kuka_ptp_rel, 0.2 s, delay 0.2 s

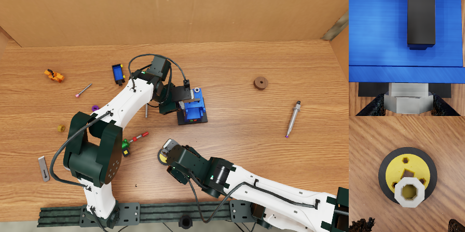R joints 62 80 41 -21 5 10, 169 24 89, 32 38 -87, 77 -64 1, 52. L joints -23 117 87 -44 27 59, 378 12 91, 5 -51 -86, -100 -9 -1, 31. Camera 62 39 785, 37 -2 -93, -3 -100 1

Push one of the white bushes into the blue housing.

R: GRIP(53.2)
L: PTP_REL {A1 -0.27, A2 0.19, A3 0.31, A4 0.02, A5 -0.07, A6 -0.33}
L: GRIP(0.0)
